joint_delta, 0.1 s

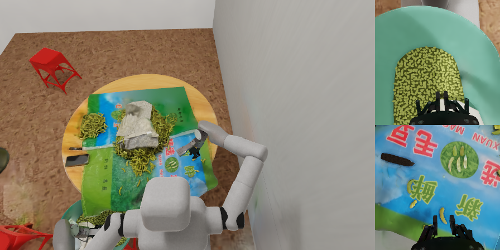R joints 101 32 -121 -85 34 8 61, 415 -114 103, -13 23 -96, 87 50 0, 24. L joints 73 40 -41 -96 22 -39 -62, 6 464 -76, -2 -35 -94, -100 5 1, 8. Camera -83 -47 1302, 52 -3 -85, -6 -100 0

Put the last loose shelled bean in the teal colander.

R500500500500500500500501 L389487618585619528584498
